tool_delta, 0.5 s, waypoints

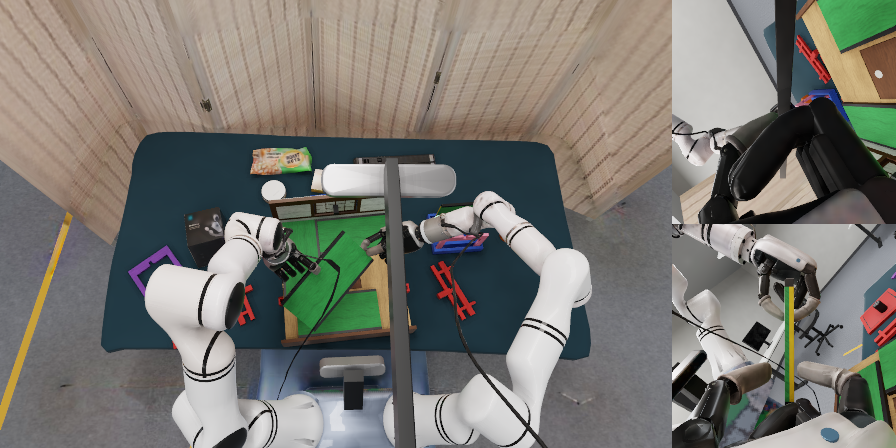R 83 983 355, -85 -6 -52, -34 82 45, 22, tips 14 96 117, 4 119 150, -8 77 94, -25 82 77, -43 75 77. L -31 972 302, 91 41 -6, -34 82 46, 7, tips 15 98 109, 43 107 137, 34 76 79, 51 74 70, 61 80 51. Camera 1238, 1 92 40, 100 -1 0

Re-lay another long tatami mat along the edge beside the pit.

R461442468489531500508t500500500i500499500l500500500 L493503512502493499493i500500500m500500500
